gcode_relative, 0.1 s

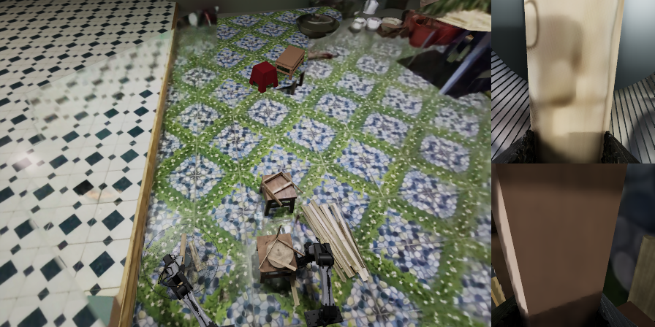R 328 -233 103, -11 76 -63, -8 -64 -76, 35. L 430 577 31, 10 -3 -99, -7 -100 2, 43. Camera -8 147 1897, 59 -9 -81, -14 -99 0

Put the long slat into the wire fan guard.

T1 G91 G1 X0.2 Y-0.7 Z0.0 A0.0 B0.0 C0.0 S0.0
T2 G91 G1 X0.3 Y-0.4 Z0.7 A0.0 B0.0 C0.0 S0.0
